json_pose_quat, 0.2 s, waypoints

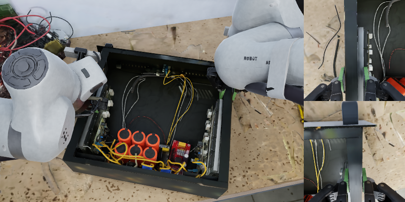R 552 -248 108, -6 -1 -100, -36 -93 3, 25. L 580 129 111, 30 -11 -95, -34 -94 0, 36. Camera 204 30 771, 48 -9 -87, -19 -98 0
{"right": {"position": [0.552, -0.248, 0.108], "rotation": [0.009, 0.983, -0.182, -0.028], "gripper": 0.025}, "left": {"position": [0.580, 0.129, 0.111], "rotation": [0.029, 0.972, -0.171, 0.162], "gripper": 0.036}}

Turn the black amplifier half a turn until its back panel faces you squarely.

{"right": {"position": [0.577, -0.250, 0.128], "rotation": [-0.001, 0.985, -0.173, -0.014], "gripper": 0.000}, "left": {"position": [0.571, 0.130, 0.143], "rotation": [0.023, 0.971, -0.169, 0.169], "gripper": 0.000}}
